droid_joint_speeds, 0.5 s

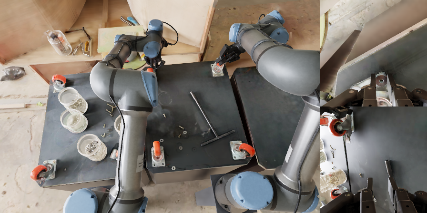R joints -99 -129 -82 -80 132 -22, 620 -342 200, -15 70 -70, -1 -71 -70, 24. L joints -103 -154 -54 -71 93 17, 743 -6 20, -14 8 -99, -51 -86 0, 18. Camera -16 11 1074, 43 -3 -90, -10 -100 -2

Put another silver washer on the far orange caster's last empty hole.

[0.00, 0.00, 0.00, 0.00, 0.00, 0.00, 0.72, 0.00, 0.01, -0.03, 0.03, 0.00, 0.00, 0.63]
